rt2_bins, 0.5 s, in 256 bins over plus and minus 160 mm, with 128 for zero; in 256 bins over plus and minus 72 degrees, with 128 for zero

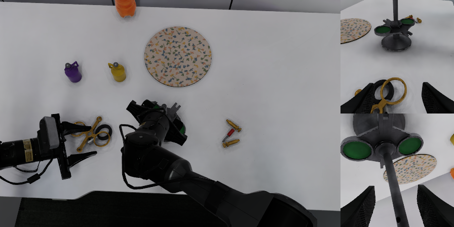R 344 -1 139, 60 -14 -78, 48 85 21, 50. L 285 188 68, 29 -86 -42, -95 -31 -2, 60. Camera 104 -28 872, 31 1 -95, 4 -100 0

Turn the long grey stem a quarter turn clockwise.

0 131 128 126 151 158 108 126 128 128 128 128 128 128 100
